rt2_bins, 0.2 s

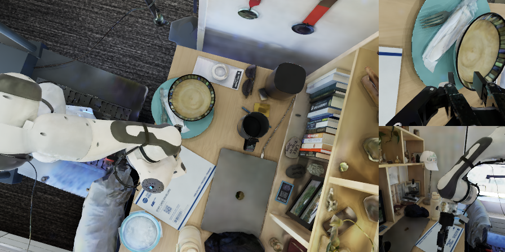R 398 111 137, 2 56 -83, 0 83 56, 32. Camera 468 56 1367, -3 7 -100, 95 30 -1

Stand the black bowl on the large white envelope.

0 129 132 123 128 128 128 163
